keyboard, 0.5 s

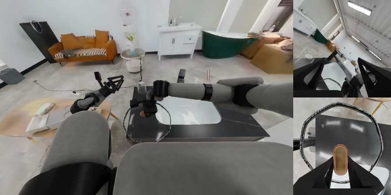R -19 477 325, -24 97 -6, -13 3 99, 34. L -158 306 451, 76 -27 59, 26 -70 -66, 90. Base. Camera 554, -3 72 70, 100 5 0

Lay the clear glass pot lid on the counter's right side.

R> d105 r17 s12 e1 x34 L> x1
